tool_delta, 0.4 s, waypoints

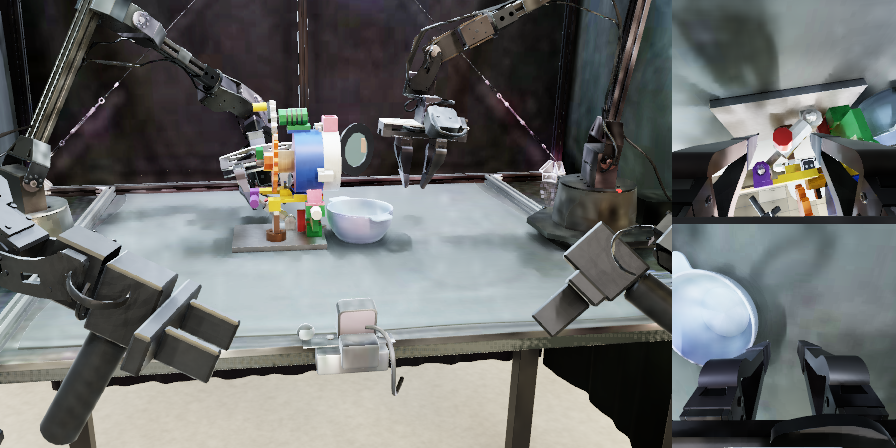R 138 262 1106, -11 99 -3, 98 11 17, 23. L -124 315 1142, 22 70 -68, 98 -18 12, 44. Camera 369, 0 30 95, 100 0 0

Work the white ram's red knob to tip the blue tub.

R502518478501500500501 L500498508501500501500
